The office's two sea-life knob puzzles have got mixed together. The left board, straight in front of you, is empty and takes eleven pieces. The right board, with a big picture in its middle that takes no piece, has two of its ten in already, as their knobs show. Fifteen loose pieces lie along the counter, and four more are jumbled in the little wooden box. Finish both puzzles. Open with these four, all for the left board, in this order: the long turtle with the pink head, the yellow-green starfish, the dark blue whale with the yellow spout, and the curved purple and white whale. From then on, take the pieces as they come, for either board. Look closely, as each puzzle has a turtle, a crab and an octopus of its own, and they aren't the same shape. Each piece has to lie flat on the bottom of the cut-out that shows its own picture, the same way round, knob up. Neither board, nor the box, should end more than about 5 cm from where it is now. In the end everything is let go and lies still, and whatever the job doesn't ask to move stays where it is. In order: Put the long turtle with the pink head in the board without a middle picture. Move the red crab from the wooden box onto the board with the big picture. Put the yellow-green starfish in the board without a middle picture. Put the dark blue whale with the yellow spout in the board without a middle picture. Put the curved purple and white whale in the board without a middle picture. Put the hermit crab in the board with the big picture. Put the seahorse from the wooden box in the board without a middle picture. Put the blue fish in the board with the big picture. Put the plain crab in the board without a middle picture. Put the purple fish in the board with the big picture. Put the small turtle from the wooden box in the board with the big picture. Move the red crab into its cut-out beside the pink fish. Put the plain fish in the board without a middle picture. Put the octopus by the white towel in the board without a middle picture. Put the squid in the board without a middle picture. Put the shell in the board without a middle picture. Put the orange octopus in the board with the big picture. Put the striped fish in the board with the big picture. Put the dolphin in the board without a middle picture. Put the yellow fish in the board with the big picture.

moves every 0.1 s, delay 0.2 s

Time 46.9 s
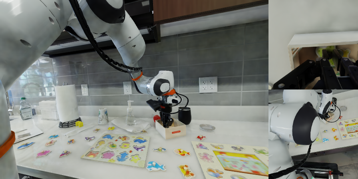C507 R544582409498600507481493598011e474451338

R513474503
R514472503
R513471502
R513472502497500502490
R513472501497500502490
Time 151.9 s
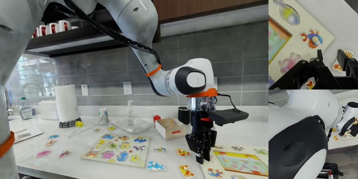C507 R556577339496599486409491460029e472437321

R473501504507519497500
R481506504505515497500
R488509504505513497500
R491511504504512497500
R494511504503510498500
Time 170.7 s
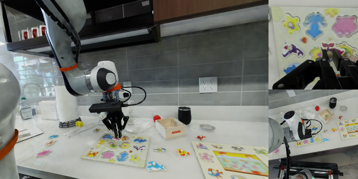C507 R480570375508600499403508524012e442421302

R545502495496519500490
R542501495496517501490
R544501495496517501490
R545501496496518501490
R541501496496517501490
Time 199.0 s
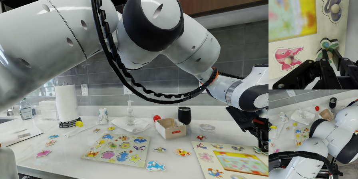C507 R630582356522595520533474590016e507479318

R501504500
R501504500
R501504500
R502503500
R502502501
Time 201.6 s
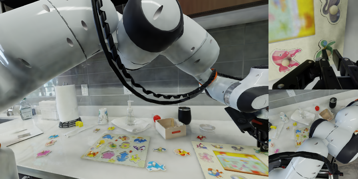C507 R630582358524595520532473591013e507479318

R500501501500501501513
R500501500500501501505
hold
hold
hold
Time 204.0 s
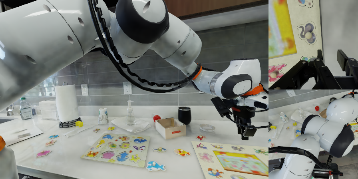C507 R620576371518597516536478591029e501473325

R455495516493501506500
R455495516494501506500
R455495516494501506500
R456496516494501506500
R456497517493501506500
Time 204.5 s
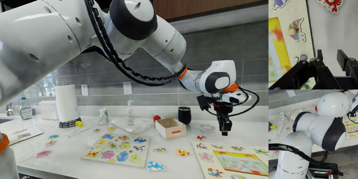C507 R606576381510599510539487591029e496470331

R457501516493501506500
R461503514494501505500
R470503508495501504500
R478508502496501503500
R484511498496500502500
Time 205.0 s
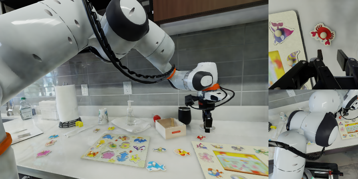C507 R593577391503600504542495591029e491469336

R487514497496500502500
R489514497496500501500
R492514498497500501500
R495512498
R497511498
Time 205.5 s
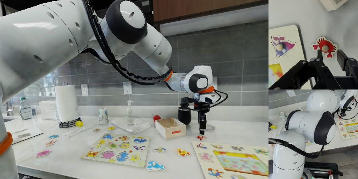C507 R588581392500600501543499590029e490470338

R498510498
R499509499
R500508500
R501506501
R502504502
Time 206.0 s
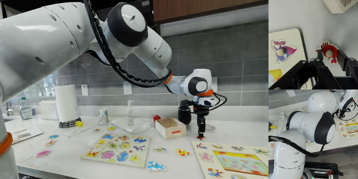C507 R586584391498600500543501590029e491471338

R502502502
R502502502
R502502502
R502502502
R502502502
R502501502
hold
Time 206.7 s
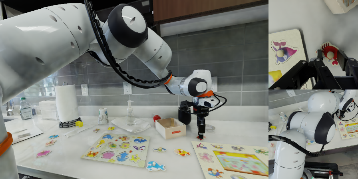C507 R586585391498600499543501590029e491472339

hold
hold
hold
hold
hold
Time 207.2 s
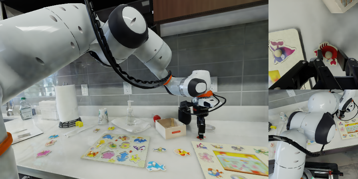C507 R587586392500600500543501590029e491472338

hold
hold
R499500500500499500471
R499500499500499500471
R499500499500499500473
R499500499500500500482
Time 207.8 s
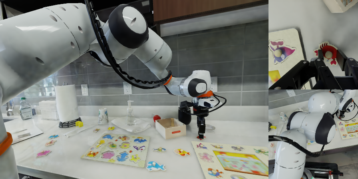C507 R587586392499600500543501590022e491472338

R499497499500500500487
R499493499500500500487
R499486499500500500487
R499479499
R499472495500494500490
R499468491499489500490
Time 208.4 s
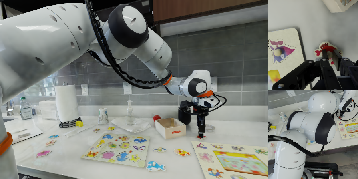C507 R587585392500600500543500590012e491472338

R498471482498481500490
R496476474498477501490
R495482468497474502490
R495487466498473502490
R495490467499472501490
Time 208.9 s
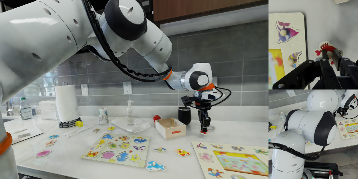C507 R591576389504600499526500596012e490467336

R496492468499472500490
R496493468500471499490
R496493469500471499490
R496494469500471499490
R497494468500472499490
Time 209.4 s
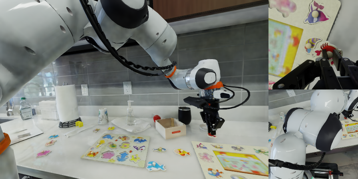C507 R593575378505600498492503600012e491461331

R498494468500472499490
R498494468500472499490
R498494468501472498490
R499494468501472498490
R498494468501472498490
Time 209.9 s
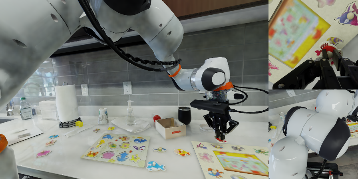C507 R595575367508600500458504591012e492457324

R499494468501472498490
R499494469501472498490
R499494469501472498490
R499494468501472498490
R500495468501472498490
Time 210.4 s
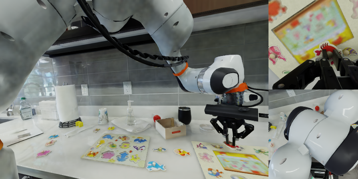C507 R597574357510599503432504574012e493453317

R500495468502472498490
R501495468502472498490
R501495469502472498490
R501495469502472498490
R502496470502472498490
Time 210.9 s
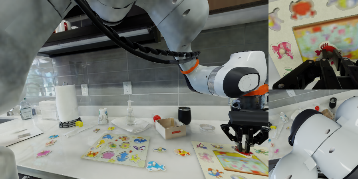C507 R599574346510599508411505546012e495451309

R502497470502472499490
R502499470502472499490
R501500470503472500490
R500505471503473501490
R500508474502475501490
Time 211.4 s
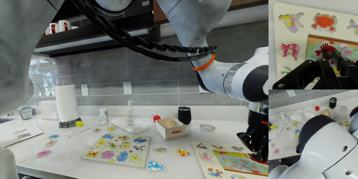C507 R602574334509599515401508509012e498451299

R500509481502480501490
R501511488502484502490
R501512493502487502490
R503512494501489502490
R503512494501491502490
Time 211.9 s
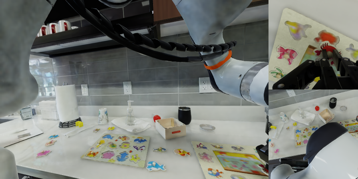C507 R602576326505598518402509482012e499452292

R504510494501492502490
R503510495501494502490
R503510496501496502490
R503509497501498502490
R503507497
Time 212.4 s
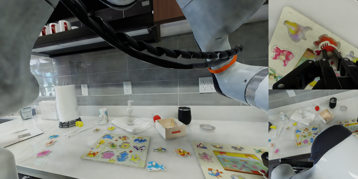C507 R602580325504598519404509473012e501454291

R504504497
R504502497
R504502497
R502502497
R501502498
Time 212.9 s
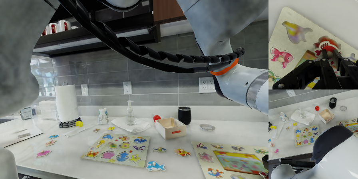C507 R602581325503598520404509473012e502455291

hold
hold
hold
hold
hold
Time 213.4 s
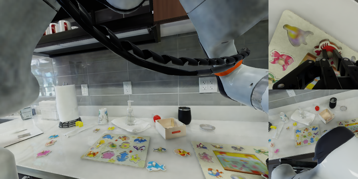C507 R603582324502598520404507472012e503457290

hold
R500502501500499500490
R500504501500498500490
R500506501
R500506501
R501505499
R502503498
R502502497
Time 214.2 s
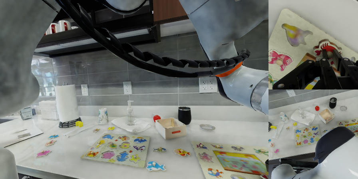C507 R603583324501598520405507470012e503457290

R502501496
R502501496
R501501496
R501501497500500500514
R501501497500500500505
R501501498500500500505
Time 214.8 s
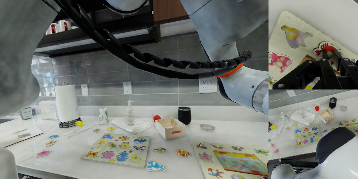C507 R603584324501598520405507470012e503457290

R501501498
hold
hold
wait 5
R500500500500500500513
R500499500500500500513
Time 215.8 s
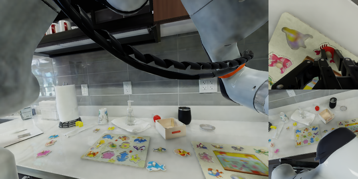C507 R603584323501598520405507470017e504458290

R500499500500500500510
hold
hold
hold
R499497500
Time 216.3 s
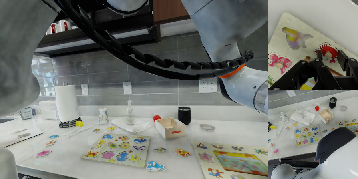C507 R603584323501598520405507470030e503458290

R499495500
R499489500
R499483500
R491477506499501500500
R482472512498502500500
R471475520497503500500
R460480525496505501500
R454486526495506501500
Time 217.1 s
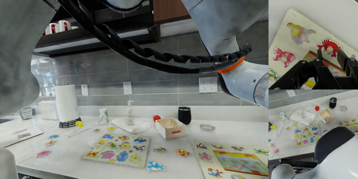C507 R603579325501598520405508470030e502455291

R453490525494507500500
R455493522494507499500
R456495520493507498500
R457495518493507497500
R458495517493507497500
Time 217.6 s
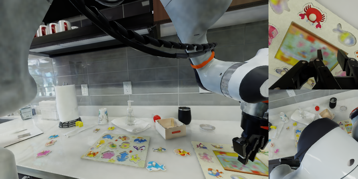C507 R590576337498598517404503473030e496448296

R459494517493507497500
R459494518493507497500
R460494518493506496500
R460494519493506496500
R461494519494506496500
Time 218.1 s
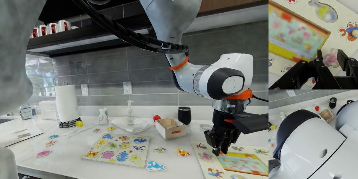C507 R576576348498599512402500479030e490443302

R461494519494506497500
R462495518494507497500
R462497518494507496500
R463500518495506496500
R466502517495506496500
